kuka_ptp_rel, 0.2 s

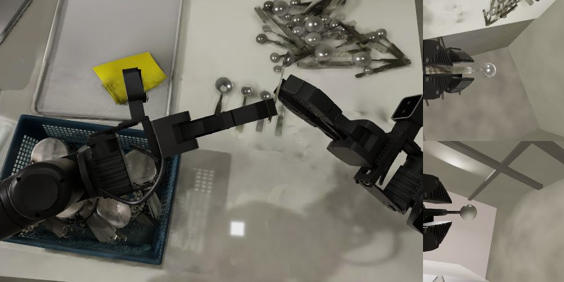R joints -26 -66 61 -114 -134 3 43, 431 -58 259, 44 83 33, 29 22 -93, 28. L joints -23 60 -47 -130 120 9 2, 394 -26 255, 40 -91 -9, -29 -22 93, 11. Camera 154 39 782, 33 3 -95, 8 -100 0

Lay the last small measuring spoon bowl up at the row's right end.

R: PTP_REL {A1 -0.04, A2 -0.09, A3 -0.01, A4 0.22, A5 0.06, A6 0.19, A7 0.17}
R: GRIP(30.4)
L: PTP_REL {A1 -0.01, A2 0.00, A3 0.06, A4 -0.01, A5 0.03, A6 0.03, A7 0.00}
L: GRIP(0.0)
